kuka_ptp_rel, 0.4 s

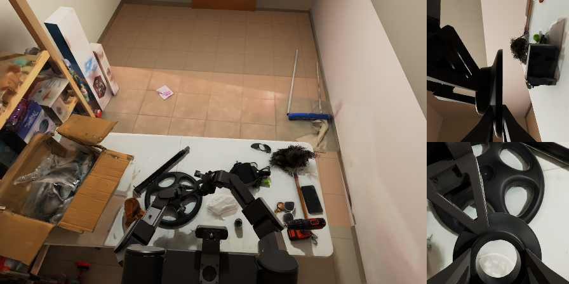R joints -38 6 43 -70 -33 40 62, 462 69 219, 13 56 -82, 98 -21 1, 49. L joints 18 -23 -32 60 -59 22 56, 448 110 195, 34 -94 0, 0 1 -100, 8. Camera -103 -7 1474, 56 2 -83, 6 -100 1

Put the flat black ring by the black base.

R: PTP_REL {A1 0.00, A2 0.00, A3 0.00, A4 0.00, A5 0.14, A6 0.00, A7 0.02}
R: GRIP(4.9)
L: PTP_REL {A1 0.00, A2 0.00, A3 0.00, A4 0.00, A5 0.00, A6 0.00, A7 0.16}
L: GRIP(30.2)
